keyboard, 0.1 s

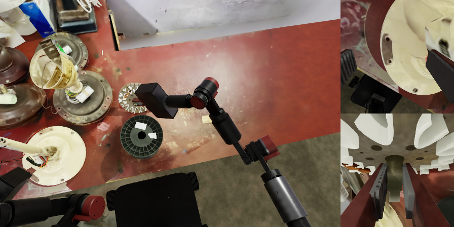R -60 772 279, -66 71 23, 59 69 -43, 14. L -406 738 -12, -7 94 34, 61 -23 76, 70. Camera 852, 9 95 29, 100 -9 0

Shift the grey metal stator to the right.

R> d2 r4 w2 x14
